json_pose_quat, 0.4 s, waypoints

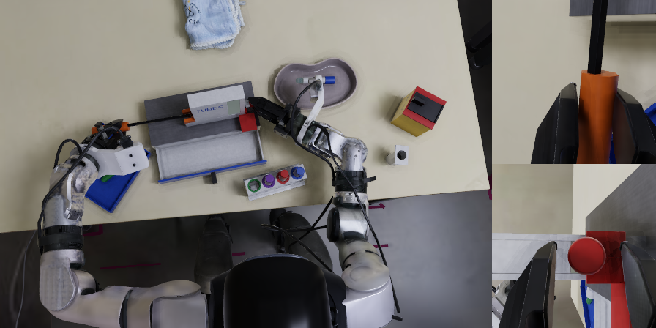R 361 -2 79, 55 83 -9, 1 -12 -99, 32. L 333 266 75, 69 -31 -66, -71 -8 -70, 18. Camera 114 31 921, 15 -1 -99, -7 -100 0
{"right": {"position": [0.361, -0.002, 0.079], "rotation": [0.637, -0.715, 0.187, -0.219], "gripper": 0.032}, "left": {"position": [0.333, 0.266, 0.075], "rotation": [0.159, -0.626, 0.661, -0.383], "gripper": 0.018}}

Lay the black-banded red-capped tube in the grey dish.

{"right": {"position": [0.361, 0.000, 0.080], "rotation": [0.635, -0.717, 0.184, -0.220], "gripper": 0.000}, "left": {"rotation": [0.158, -0.626, 0.661, -0.382], "gripper": 0.000}}
